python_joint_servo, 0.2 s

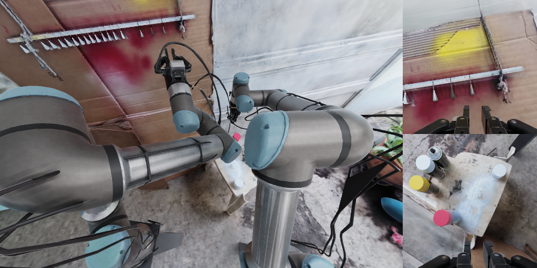R joints 96 -52 81 -119 -90 -47, 689 -105 505, 0 -1 -100, -80 60 0, 20. L joints 43 -72 106 -250 -26 223, 612 193 963, 90 34 26, 39 -90 -17, 20. Camera 72 -6 1214, 57 11 -81, 12 -99 -6
right.servo_j([1.667, -0.905, 1.406, -2.072, -1.576, -0.828])
right.gripper.move(0.020)
left.servo_j([0.748, -1.251, 1.842, -4.361, -0.460, 3.895])
left.gripper.move(0.020)

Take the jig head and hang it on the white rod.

finish()
